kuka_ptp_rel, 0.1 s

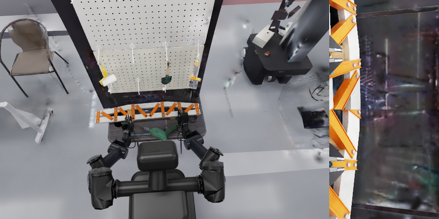R joints -28 -16 54 -42 -44 -24 -18, 613 -178 87, 97 7 -24, 7 -100 -1, 9. L joints -27 24 -65 -49 51 -31 24, 583 217 87, 98 -1 -19, -1 -100 -1, 9. Camera -129 -26 1452, 49 -2 -87, -5 -100 -1

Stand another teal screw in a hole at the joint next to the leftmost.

R: PTP_REL {A1 0.10, A2 -0.20, A3 0.04, A4 -0.50, A5 -0.04, A6 0.26, A7 -0.30}
R: GRIP(20.5)
L: PTP_REL {A1 0.01, A2 0.17, A3 0.01, A4 -0.37, A5 0.05, A6 0.22, A7 0.14}
L: GRIP(19.9)
